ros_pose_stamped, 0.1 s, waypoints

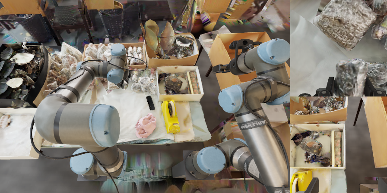R 371 -366 407, 46 -1 -89, 2 -100 2, 88. L 479 141 120, -1 0 -100, 79 -62 0, 47. Camera -108 22 1032, 48 -2 -88, -1 -100 1
right_pose: {position: {x: 0.3712, y: -0.3659, z: 0.4067}, orientation: {x: 0.971, y: 0.012, z: 0.238, w: 0.008}}
right_gripper: {position: 0.0876}
left_pose: {position: {x: 0.4793, y: 0.1413, z: 0.1201}, orientation: {x: -0.899, y: -0.438, z: 0.003, w: 0.001}}
left_gripper: {position: 0.0466}

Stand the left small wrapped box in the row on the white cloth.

left_pose: {position: {x: 0.4194, y: 0.1517, z: 0.1001}, orientation: {x: -0.946, y: -0.325, z: 0.000, w: 0.000}}
left_gripper: {position: 0.0059}
